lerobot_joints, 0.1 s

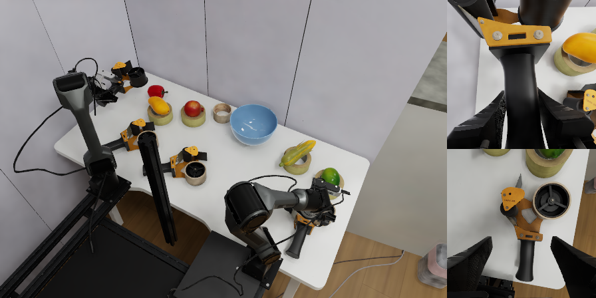R joints -39 65 -29 25 48 -59, 192 -373 126, 34 11 -94, 10 -99 -8, 94. L joints 53 102 -60 -49 40 87, 318 552 123, 57 -1 -82, 2 -100 3, 44. Camera -435 -399 1144, 56 30 -77, 48 -88 1
{"right_j1.pos": -38.7, "right_j2.pos": 65.2, "right_j3.pos": -28.9, "right_j4.pos": 25.0, "right_j5.pos": 47.7, "right_j6.pos": -58.8, "right_grip.pos": 94, "left_j1.pos": 52.8, "left_j2.pos": 102.4, "left_j3.pos": -59.8, "left_j4.pos": -49.0, "left_j5.pos": 39.8, "left_j6.pos": 86.8, "left_grip.pos": 44}

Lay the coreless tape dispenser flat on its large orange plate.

{"right_j1.pos": -40.9, "right_j2.pos": 65.8, "right_j3.pos": -27.8, "right_j4.pos": 20.6, "right_j5.pos": 46.1, "right_j6.pos": -64.2, "right_grip.pos": 94, "left_j1.pos": 57.2, "left_j2.pos": 105.1, "left_j3.pos": -58.1, "left_j4.pos": -47.8, "left_j5.pos": 39.7, "left_j6.pos": 91.3, "left_grip.pos": 26}
